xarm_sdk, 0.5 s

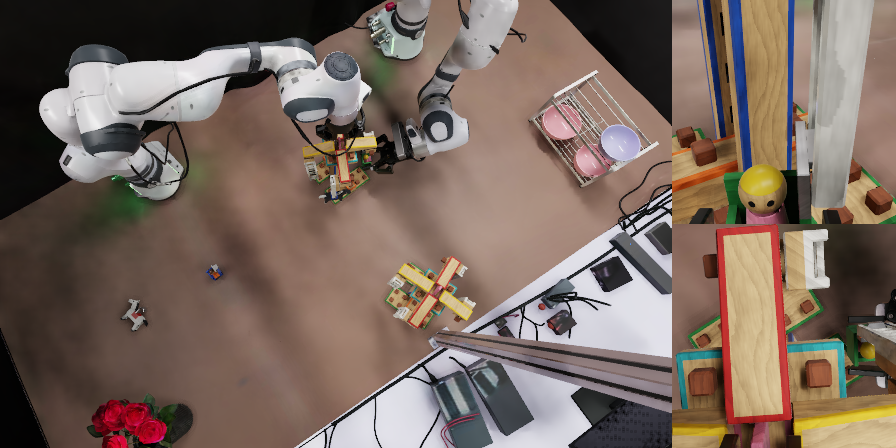R 314 34 290, 0 1 -100, 44 90 1, 23. L 337 122 68, -38 -82 -42, -91 42 1, 52. Camera 724 -233 1329, -19 12 -97, 53 85 0
right.set_servo_cartesian([314.4, 33.6, 290.2, 179.6, 0.0, 153.9])
right.set_gripper_position(222)
left.set_servo_cartesian([336.8, 121.7, 68.4, 178.5, -65.0, -113.3])
left.set_gripper_position(501)

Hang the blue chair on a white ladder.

right.set_servo_cartesian([317.1, 13.8, 346.5, 182.2, 0.8, 148.3])
right.set_gripper_position(225)
left.set_servo_cartesian([336.6, 121.7, 70.0, 178.5, -65.2, -113.2])
left.set_gripper_position(499)
